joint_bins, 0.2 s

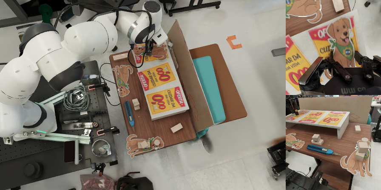R joints 3 39 23 -95 -21 130 51, 632 261 91, 0 0 -100, 30 96 0, 62. Camera 459 -324 1159, 7 30 -95, 98 -21 1

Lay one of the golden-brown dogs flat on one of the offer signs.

127 128 129 128 129 126 127 231
